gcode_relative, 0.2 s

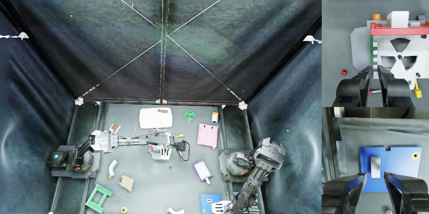R -230 -341 45, 0 5 -100, -3 100 5, 29. L 68 -20 99, 0 0 -100, 100 -5 0, 6. Camera -212 12 1254, 44 -1 -90, 2 -100 2

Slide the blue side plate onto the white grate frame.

T1 G91 G1 X0.4 Y-0.1 Z-7.4 A0.0 B0.0 C0.0 S29.5
T2 G91 G1 X0.0 Y0.0 Z0.0 A0.0 B0.0 C0.0 S0.0
